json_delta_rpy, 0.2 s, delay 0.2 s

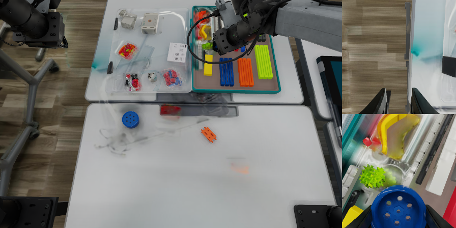R 501 -152 44, 44 21 -87, 44 -90 0, 48. L 414 302 143, 31 1 -95, 2 -100 -1, 25. Camera 53 -5 553, 37 2 -93, 2 -100 -1

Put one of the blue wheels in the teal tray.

{"right": {"position": {"x": 0.1, "y": 0.0, "z": -1.2}, "grip": 0.02}, "left": {"grip": 0.26}}
